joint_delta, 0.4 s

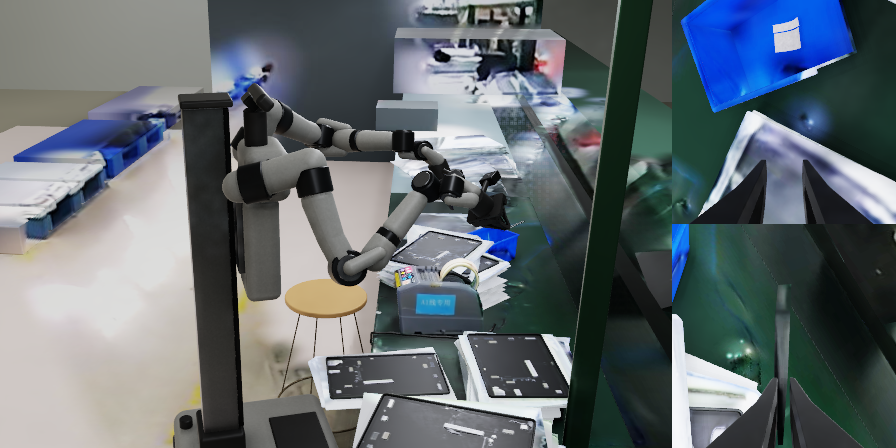R joints -14 19 0 -129 -56 62 -78, 629 -238 184, 74 14 -65, 52 -74 43, 8. L joints -56 32 -47 -104 -14 55 -64, 612 59 145, 38 -20 -90, -93 -12 -36, 22. Torso joints 472. Base. Camera -224 -1927 861, 22 91 -34, 97 -24 0

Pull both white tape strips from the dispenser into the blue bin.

R483514458512505525508492 L520630532397548485500501 B500500500
